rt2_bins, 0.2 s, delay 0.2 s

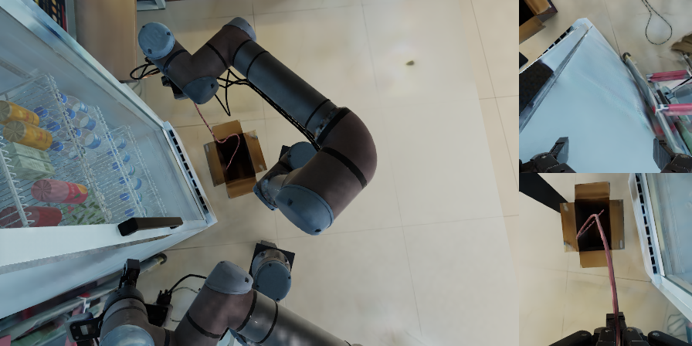R 438 -331 932, 7 -15 -99, 88 47 -1, 5. L 377 272 1076, 49 -1 -87, -2 100 -2, 88. Camera 97 23 1778, 4 -15 -99, -97 -26 0

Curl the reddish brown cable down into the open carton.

0 128 128 128 128 128 127 255 128 128 128 128 128 128 0
